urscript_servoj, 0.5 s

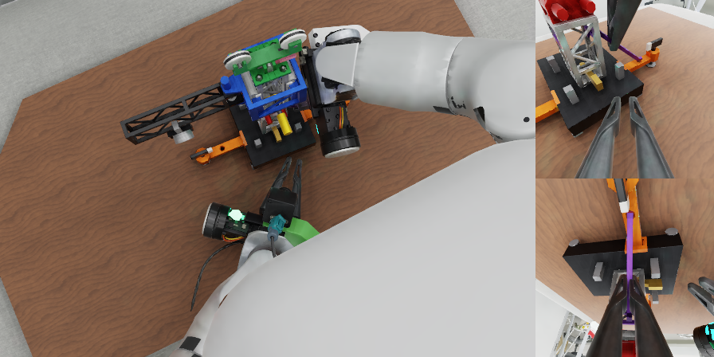R joints -80 -24 110 32 -111 -24 -34, 329 -92 75, 13 24 -96, -96 26 -6, 3. L joints -32 8 -73 30 -37 16 -15, 267 -47 62, 72 -64 -26, -67 -75 0, 9. Camera 151 45 817, 15 -8 -99, -45 -89 0
servoj([-1.4047, -0.4211, 1.9118, 0.5642, -1.9424, -0.4184, -0.5905]) # right
rq_move(234) # right
servoj([-0.5625, 0.1466, -1.2807, 0.5247, -0.6422, 0.2822, -0.2694]) # left
rq_move(197) # left

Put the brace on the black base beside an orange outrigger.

servoj([-1.4022, -0.4146, 1.9123, 0.5729, -1.9369, -0.4269, -0.5929]) # right
rq_move(141) # right
rq_move(199) # left
